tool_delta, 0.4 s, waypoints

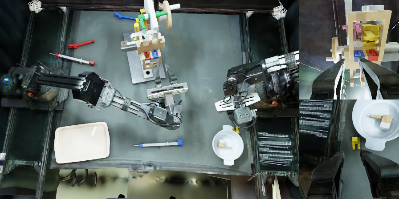R 340 880 165, 34 77 -53, -94 28 -19, 27. L 41 805 356, -20 0 98, -98 0 -20, 22. Camera 972, -1 96 27, 100 1 0

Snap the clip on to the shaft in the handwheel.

R557478507472487499492 L500500500500500500499
